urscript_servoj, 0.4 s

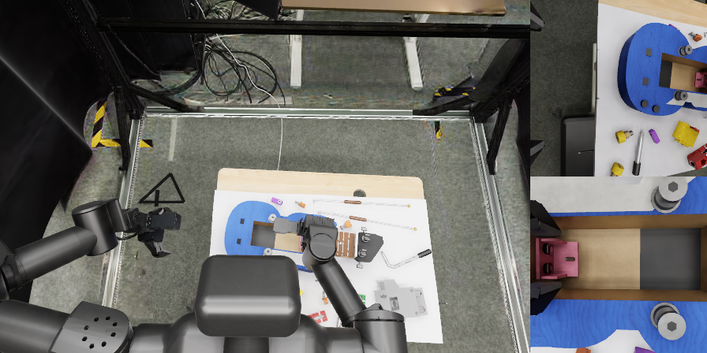R joints 1 -16 29 -93 71 35 81, 323 -175 64, 0 3 -100, 99 -12 0, 51. L joints -64 77 -105 -117 22 20 -36, 300 260 191, 0 -42 -91, -100 0 0, 107. Camera 59 -16 1364, 36 -1 -93, 3 -100 2
servoj([0.0260, -0.2724, 0.5042, -1.6288, 1.2331, 0.6141, 1.4058]) # right
rq_move(133) # right
servoj([-1.1227, 1.3476, -1.8239, -2.0381, 0.3903, 0.3517, -0.6290]) # left
rq_move(0) # left

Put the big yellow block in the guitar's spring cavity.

servoj([0.1547, -0.4452, 0.6967, -1.9484, 1.4213, 0.6407, 1.4507]) # right
rq_move(131) # right
